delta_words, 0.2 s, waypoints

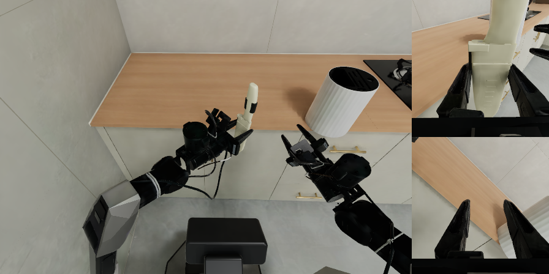R 242 426 391, -29 -5 96, 74 -64 19, 46. L 104 426 418, 79 1 61, 61 0 -79, 48. Camera 753, -1 75 66, 100 1 0

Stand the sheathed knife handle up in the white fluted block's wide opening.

R left 17 up 13 near 13 tipnear 1 ccw 6 tipleft 8 open 4 L right 0 tipaway 0 close 43
